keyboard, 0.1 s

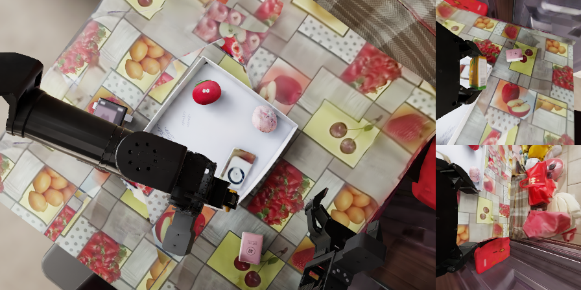R 262 733 -94, 46 55 70, 84 -1 -54, 107. L 0 835 -98, 25 94 -24, -91 31 26, 70. Camera 937, 0 100 2, 100 0 0

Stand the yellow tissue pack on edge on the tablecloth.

L> a4 s5 k3 q3 j1 x17
